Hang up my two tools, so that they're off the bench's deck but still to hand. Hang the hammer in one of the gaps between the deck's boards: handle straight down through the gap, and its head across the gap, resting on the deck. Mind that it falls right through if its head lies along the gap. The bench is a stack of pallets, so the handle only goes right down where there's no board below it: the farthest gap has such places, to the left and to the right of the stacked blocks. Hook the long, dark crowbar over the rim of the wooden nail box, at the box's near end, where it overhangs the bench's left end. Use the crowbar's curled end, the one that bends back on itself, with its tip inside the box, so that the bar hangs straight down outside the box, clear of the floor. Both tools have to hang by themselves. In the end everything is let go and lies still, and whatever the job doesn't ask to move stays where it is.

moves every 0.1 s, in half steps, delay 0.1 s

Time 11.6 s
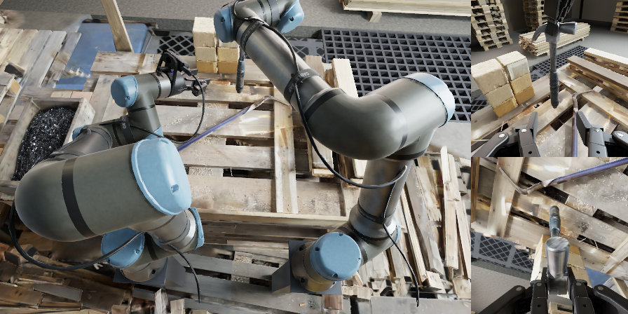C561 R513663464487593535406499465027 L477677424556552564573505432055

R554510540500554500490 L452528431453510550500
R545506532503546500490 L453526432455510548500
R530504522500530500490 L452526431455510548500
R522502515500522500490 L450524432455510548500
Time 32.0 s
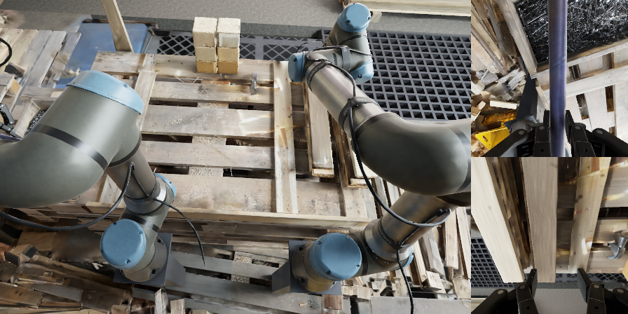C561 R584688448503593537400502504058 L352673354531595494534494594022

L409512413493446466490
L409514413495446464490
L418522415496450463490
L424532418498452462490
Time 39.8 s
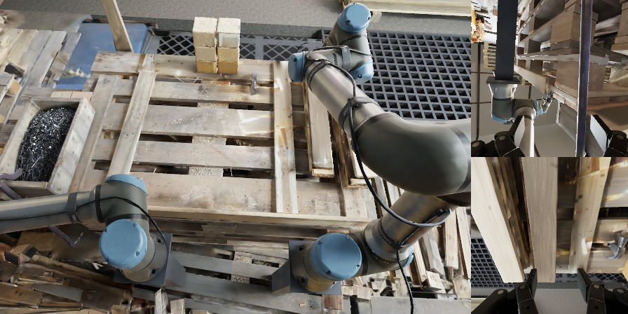C561 R584688448503593537400502504058 L302756306592502539461513591087

hold
hold
hold
hold
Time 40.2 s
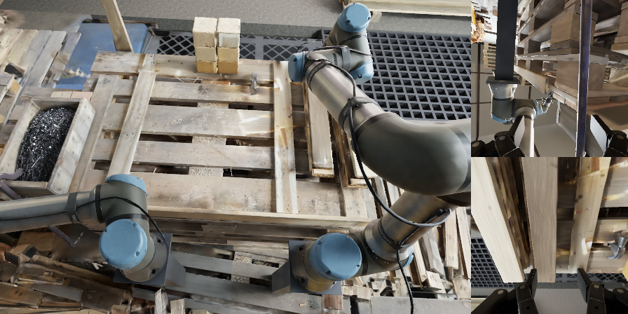C561 R584688448503593537400502504058 L302756306592503539461513591087

hold
hold
hold
hold
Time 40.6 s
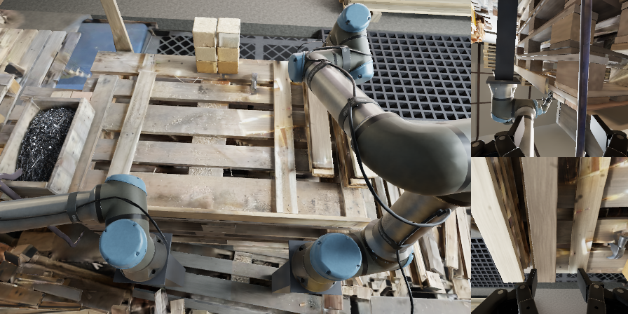C561 R584688448503593537400502504058 L302756307592503539461513591087

done
